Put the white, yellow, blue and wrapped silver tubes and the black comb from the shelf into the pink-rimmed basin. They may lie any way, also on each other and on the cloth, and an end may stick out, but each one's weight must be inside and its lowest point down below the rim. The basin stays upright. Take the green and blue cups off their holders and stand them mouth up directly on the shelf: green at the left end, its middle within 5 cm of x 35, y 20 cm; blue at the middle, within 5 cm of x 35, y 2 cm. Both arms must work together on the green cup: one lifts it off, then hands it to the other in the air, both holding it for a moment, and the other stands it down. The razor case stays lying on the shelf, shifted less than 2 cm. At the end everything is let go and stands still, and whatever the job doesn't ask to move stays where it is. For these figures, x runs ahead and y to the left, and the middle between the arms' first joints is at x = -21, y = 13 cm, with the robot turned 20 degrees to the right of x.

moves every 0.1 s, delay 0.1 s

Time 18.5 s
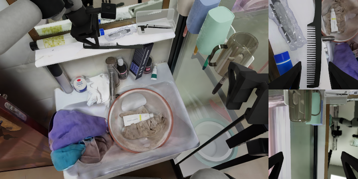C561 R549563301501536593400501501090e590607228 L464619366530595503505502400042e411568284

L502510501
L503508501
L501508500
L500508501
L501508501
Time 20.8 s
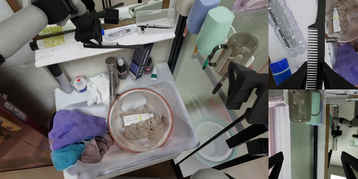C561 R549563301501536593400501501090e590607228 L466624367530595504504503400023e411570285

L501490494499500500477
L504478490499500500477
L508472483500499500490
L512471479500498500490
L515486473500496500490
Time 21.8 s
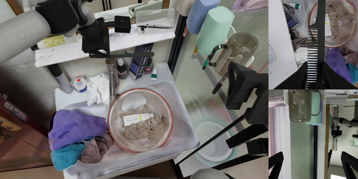C561 R549563301501536593400501501090e590607228 L475618350528596507510505401023e407565280

L510518480
L508521483499498500490
L508525484500496500490
L513532478498497500490
L509523484
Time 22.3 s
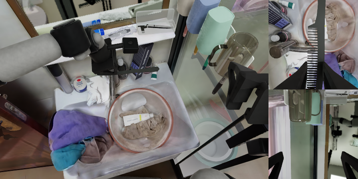C561 R549563301501536593400501501090e590607228 L479630342527596510516506401023e406573281

L510523486499499500490
L509528486500498500490
L512534482498498500490
L508526485
L509525487499499500490
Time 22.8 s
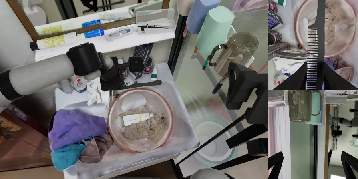C561 R549563301501536593400501501090e590607228 L483644336527596510519505402023e406584284

L508528487
L510535484498499499490e504522502
L506526487e504512501
L506524491499499500490
L506528494501498500490
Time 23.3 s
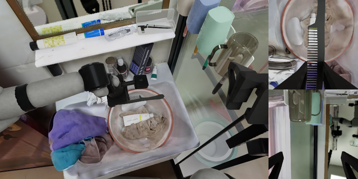C561 R549563301501536593400501501090e590607228 L487658330526596510520505402023e407594284

L508536490
L505529491
L504526496500499500490
L505529498
L505536495500498500490e508517499
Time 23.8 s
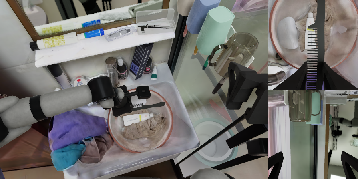C561 R549563301501536593400501501090e590607228 L489672327526596511522505403023e410603284

L504528492e506511500
L504525495
L505529497
L503537496
L501528494
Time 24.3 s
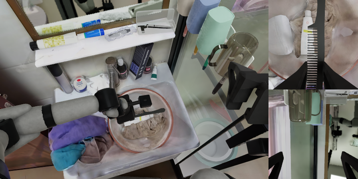C561 R549563301501536593400501501090e590607228 L491688325526596511524505403023e413611283

L502525498
L503529501
L501536500
L501529495
L501522498
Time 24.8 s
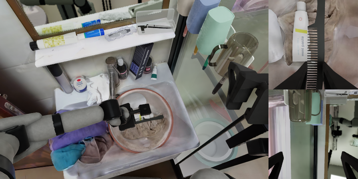C561 R549563301501536593400501501090e590607228 L492703324526596511524504403023e416618282

L502518501
L500517501
L501516498
L501512499
L501510499
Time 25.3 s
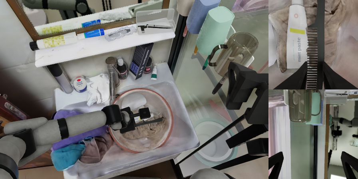C561 R549563301501536593400501501090e590607228 L492712324526596512524505403023e419622281

L501508499
L501508499
L500508499
L500508499
L500506499
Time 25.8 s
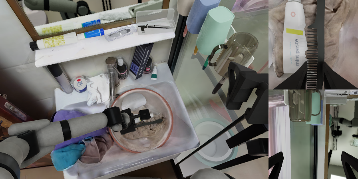C561 R549563301501536593400501501090e590607228 L492716324526596512524505403023e420624280

L500502499
L501500499
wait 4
L500500499500499500514
L500499500500499500513
L496488499500499500512
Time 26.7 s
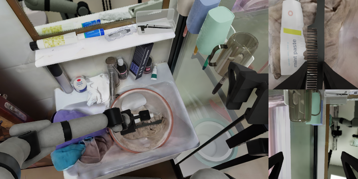C561 R549563301501536593400501501090e590607228 L492717324526596511524505403028e420624280

L493477498
L492460499
L489451501
L495444504
L498442508
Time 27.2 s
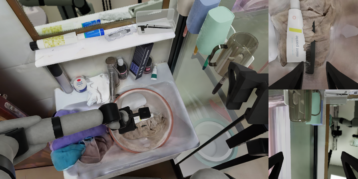C561 R549563301501536593400501501090e590607228 L492701321527596510524504403035e415618281

L499441511
L499442512501498501500
L497443514500497502500
L498443514
L499443515500498501500
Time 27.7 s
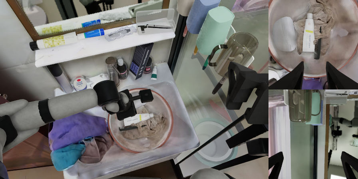C561 R549563301501536593400501501090e590607228 L492673327525596512526505404035e412606285

L499444516501497500500
L497444518501497500500
L498445517500498501500e505456508
L497445520500497501500e508449507
L494443526501495501500
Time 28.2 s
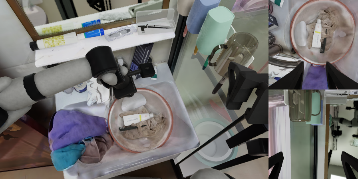C561 R549563301501536593400501501090e590607228 L491646335524596513531506405035e414590289

L494447527501496501500
L493450530501496501500
L490455539502496501500e520447495
L489461544502497501500e525452494
L488470541502497501500
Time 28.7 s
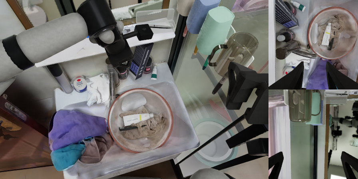C561 R549563301501536593400501501090e590607228 L487624351522597514537505407035e421568289

L492477537
L493488530500499501500
L494494519
L497495516
L498494517
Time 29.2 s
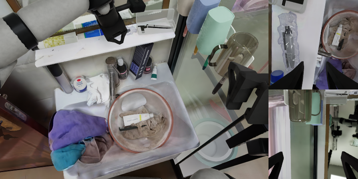C561 R549563301501536593400501501090e590607228 L483616367521597516540507409035e430560289

L495496517501499500500
L495497513
L498497510
L499497509
L499497508
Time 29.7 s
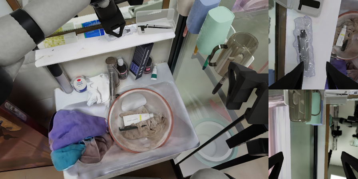C561 R549563301501536593400501501090e590607228 L481615374520597516541507409035e435559290

L499497508
L499496508
L499495508
L500496505
L501497502
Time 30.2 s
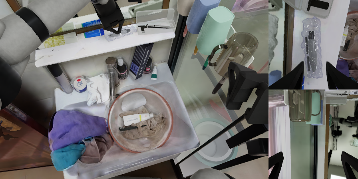C561 R549563301501536593400501501090e590607228 L480615377520597516541507409035e438560291

L502497501
L501496501
L501497501
L500497501
L500497501
L500497501
L500496501
L500496501
L500497501
L500498500
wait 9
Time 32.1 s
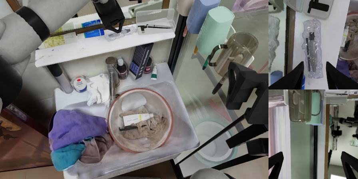C561 R549563301501536593400501501090e590607228 L481615377520596517540507409035e438560291

L497504499500493500514
L494508498501488499514
L499514498500492499509
L501520499498497499500
L502518501
